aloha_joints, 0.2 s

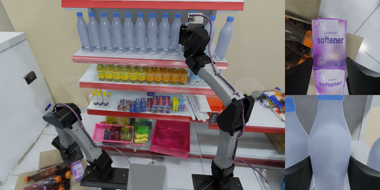R joints 30 101 118 7 33 -15, 480 -108 983, 94 -8 34, -10 -99 2, 53. L joints 67 117 29 23 13 27, 128 521 298, 36 29 -89, 62 -79 -1, 58. Camera -376 61 1228, 79 7 -61, 8 -100 0
[1.176, 2.043, 0.508, 0.394, 0.226, 0.466, 0.66, 0.525, 1.767, 2.066, 0.120, 0.575, -0.264, 0.61]

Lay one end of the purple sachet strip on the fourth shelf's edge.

[1.176, 2.043, 0.510, 0.389, 0.227, 0.468, 0.56, 0.525, 1.767, 2.066, 0.120, 0.575, -0.264, 0.15]
